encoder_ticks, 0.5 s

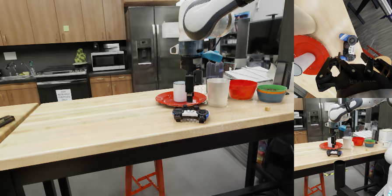R joints -9 -6 19 -122 2 118 -31, 513 97 87, 1 0 -100, -63 78 0, 80. Camera 29 623 305, 80 -54 -28, -57 -82 -6
1949,1975,2261,658,2074,3386,1700,80

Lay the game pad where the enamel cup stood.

1951,2010,2262,621,2061,3448,1704,80
